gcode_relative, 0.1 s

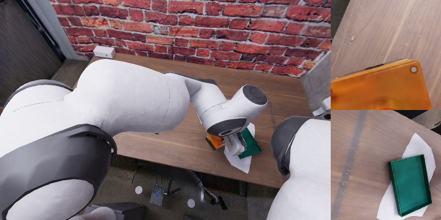R 535 -540 274, -12 43 -90, -24 86 44, 78. L 423 -185 183, -1 0 -100, 92 39 -1, 38. Camera 146 4 791, 50 9 -86, 19 -98 0

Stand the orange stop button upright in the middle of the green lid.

T1 G91 G1 X0.0 Y0.0 Z0.0 A0.0 B0.0 C0.0 S77.8
T2 G91 G1 X4.9 Y-15.6 Z-2.1 A-0.1 B-0.1 C-0.4 S30.3
